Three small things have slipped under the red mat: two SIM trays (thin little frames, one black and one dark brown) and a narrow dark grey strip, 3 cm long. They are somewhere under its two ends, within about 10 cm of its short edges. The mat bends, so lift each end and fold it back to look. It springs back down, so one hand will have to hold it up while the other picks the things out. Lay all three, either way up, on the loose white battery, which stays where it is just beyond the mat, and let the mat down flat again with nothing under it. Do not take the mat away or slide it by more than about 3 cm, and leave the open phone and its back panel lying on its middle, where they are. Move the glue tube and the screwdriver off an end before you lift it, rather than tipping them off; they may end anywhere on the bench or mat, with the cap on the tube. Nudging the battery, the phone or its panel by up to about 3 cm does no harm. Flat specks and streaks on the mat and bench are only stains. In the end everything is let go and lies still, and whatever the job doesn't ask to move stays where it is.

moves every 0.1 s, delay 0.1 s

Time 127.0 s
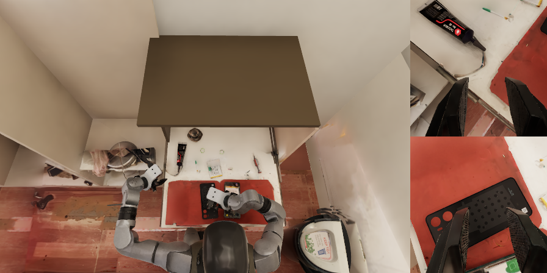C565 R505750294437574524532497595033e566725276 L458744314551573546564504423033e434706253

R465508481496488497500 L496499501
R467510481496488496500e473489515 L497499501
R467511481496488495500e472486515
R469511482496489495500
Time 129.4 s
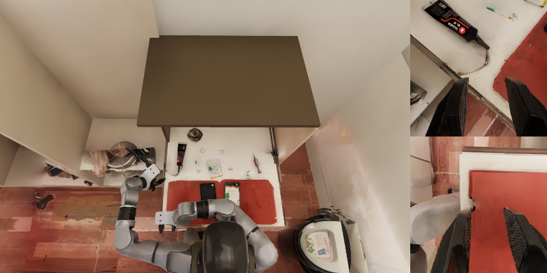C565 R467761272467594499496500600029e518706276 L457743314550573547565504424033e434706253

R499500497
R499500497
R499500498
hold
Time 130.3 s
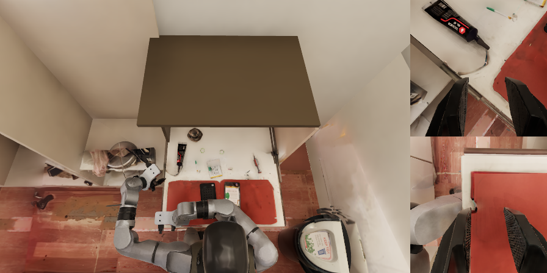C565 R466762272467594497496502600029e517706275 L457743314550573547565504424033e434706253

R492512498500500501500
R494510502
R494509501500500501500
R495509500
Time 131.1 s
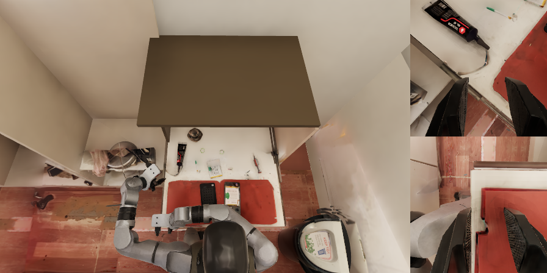C565 R462767269466594494496505600029e514708272 L457743314550573547565504424033e434706253

R500507502
R500507502
R500505502
R500503502
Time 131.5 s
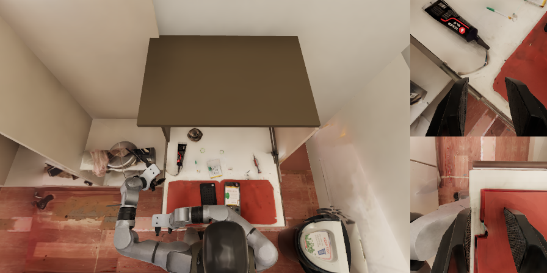C565 R462769269466594495496504600029e514708271 L457743314550573547565504424033e434706253

R500502502501500500494
R500502502501500500494
R500502501500500500489
R500501500500500500489
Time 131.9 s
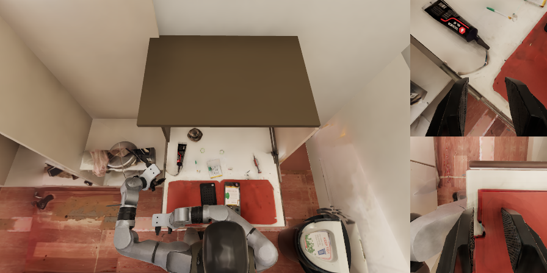C565 R462769270466594496497503600022e513708271 L457743314550573547565504424033e434706253

R500501499500499499489
R501501499500499499491
R501501501501500500493
R501501501501500500494
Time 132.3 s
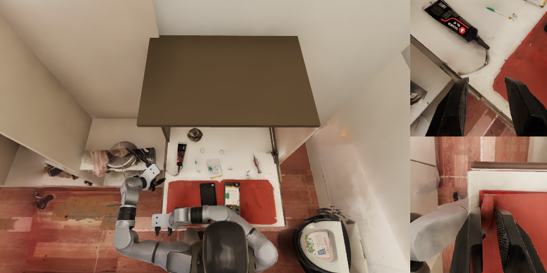C565 R462769270466594495496504600011e513708271 L457743314550573547565504424033e434706253

R501501500500500500495
R501501500500500499495
R501501500500500499504
hold
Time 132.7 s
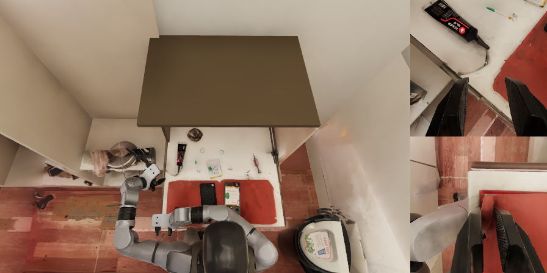C565 R462769270465594495496504600011e513708271 L457743314550573547565504424033e434706253

hold
hold
R498497499499500504490
R495493498498500508490
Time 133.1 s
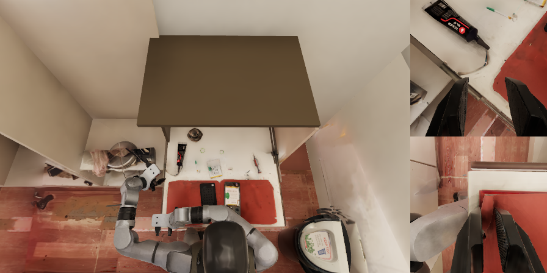C565 R462769269465594494496505600011e514709271 L457743314550573547565504424033e434706253

R495487498498500513490
R495481498500500516490
R498476497500500520490
R500472498501499522490
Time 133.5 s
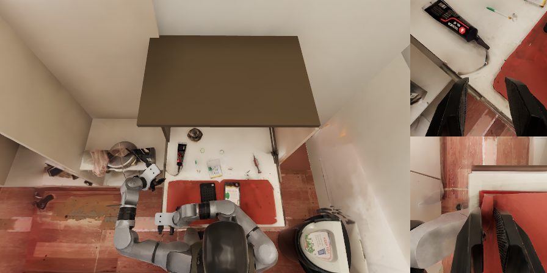C565 R462767270453588493497506600011e521713276 L457743314550573547565504424033e434706253

R502471498501499523490
R503471497501498523490
R505473497501498524490 L500501492500503500500
R506473497501498524490 L499502485500505500500
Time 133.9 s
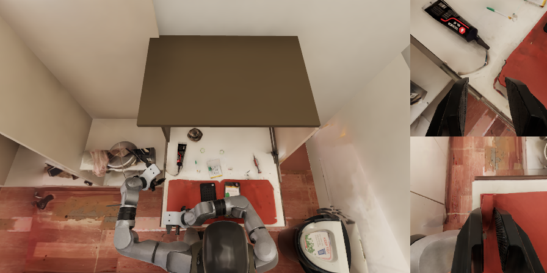C565 R463760269432573492496507600011e535719281 L457744314550573546565504424033e434705252

R508474498502499524490 L499502480501508500500
R509475498502499524490e537518492 L503499481502509499500
R511476498502499524490e537518488 L503498481502510499500
R512477498502498523490 L503498481502510499500
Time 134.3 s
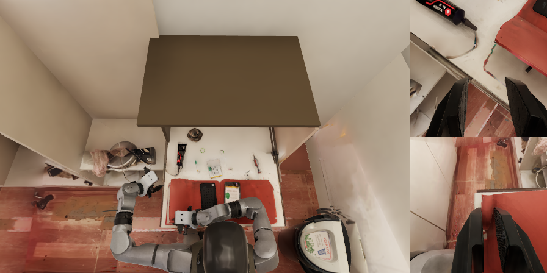C565 R467753269414551493496507600010e549726279 L454746306551575541559503420033e433703248

R514478499503498523491 L503499480502510499500
R515480499503498524491 L502499480502509499500
R516481499503499524491 L503498480502509499500
R516482499503499523491 L503498481502509499500
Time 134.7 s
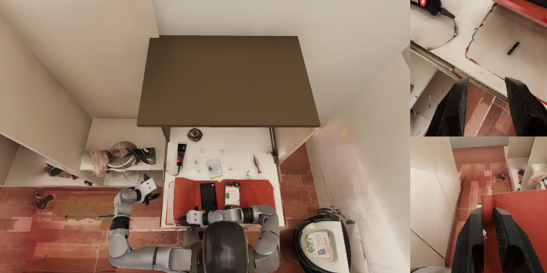C565 R472748269404526493495506600010e562731273 L453748297555576535550503414033e432699244

R517484499503499523491 L503499481502509498500
R516486499502499522491 L502499483502509498500
R512488500502499516491 L501498488502506498500
R511491500502499513491 L500498492502504499500
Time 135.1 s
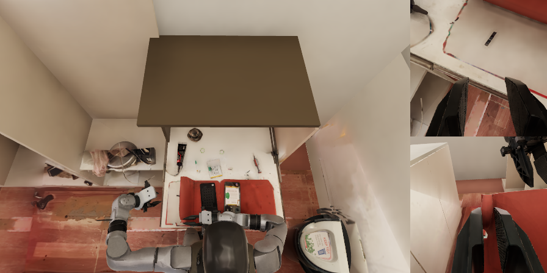C565 R477745269400502494494505600010e569734264 L453748289559576528540503408033e433695243

R510492500502500512491e504507484 L499499492501503499500
R510493500502500512491e503508484 L499500493501503499500
R509494501502500510491 L499500494
R506495501503500507491 L499501495
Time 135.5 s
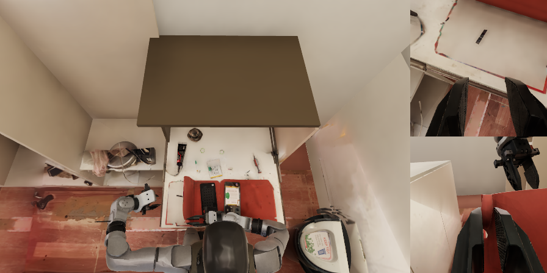C565 R480743269401489495494505600010e571737259 L453748286560575526535504406033e433693243

R505496501502500506491 L499501497
R505497501502500505491
R506498501502500506491 L499502499
R506499501502500506491 L498502498
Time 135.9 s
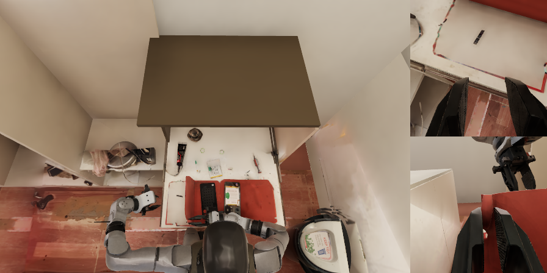C565 R482743269402482494494504600010e571738257 L453748285561575526534505406033e433692243

R504499501502500504491 L498502498
R502499501 L498501499
hold
hold
